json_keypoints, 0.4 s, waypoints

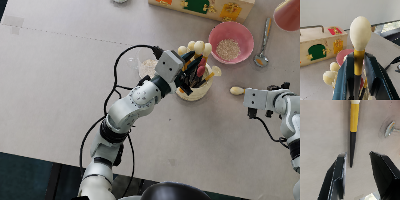R 399 -211 73, 43 4 -90, 89 14 43, 30. L 391 20 231, 83 -55 -10, -54 -83 11, 13. Camera 91 54 908, 24 6 -97, 25 -97 0
{"right": {"points": [348.1, -216.1, 181.2, 376.9, -214.9, 62.1, 421.4, -207.7, 83.3]}, "left": {"points": [291.5, 86.0, 242.7, 382.3, 6.4, 232.9, 400.0, 33.8, 229.2]}}

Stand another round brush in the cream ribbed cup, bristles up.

{"right": {"points": [366.5, -215.9, 133.7, 394.7, -214.1, 14.5, 438.3, -207.3, 34.8]}, "left": {"points": [284.5, 85.2, 193.0, 378.4, 10.5, 182.9, 389.2, 27.1, 180.7]}}
